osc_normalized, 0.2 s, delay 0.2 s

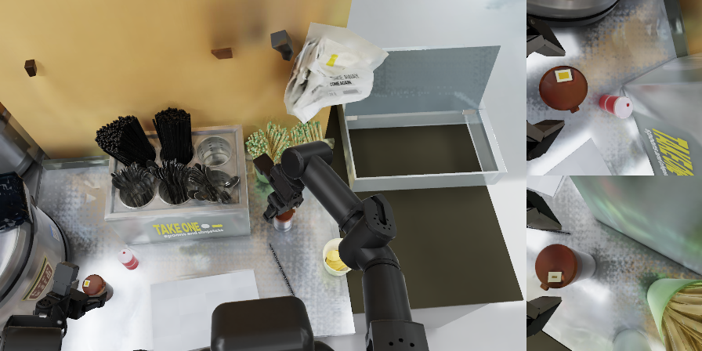R 493 -88 105, -1 1 -100, 50 -87 -1, 85. L 307 468 94, 53 -23 -81, -40 -91 0, 84. Camera -28 -10 1388, 45 -2 -89, -7 -100 -1

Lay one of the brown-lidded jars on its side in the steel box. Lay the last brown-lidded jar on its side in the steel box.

[-0.001, -0.005, -0.007, -0.007, -0.009, 0.005, 0.25, 0.002, -0.001, -0.001, -0.003, 0.003, -0.008, 0.26]
